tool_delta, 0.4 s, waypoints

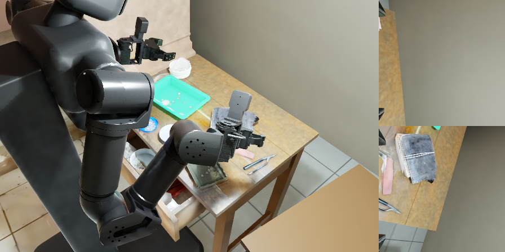R 168 698 655, 41 58 70, 88 -5 -48, 106. L -77 692 1127, 84 25 49, 50 0 -87, 107. Camera 920, 0 72 70, 100 0 0

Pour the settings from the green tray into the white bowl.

R505448519513498480487
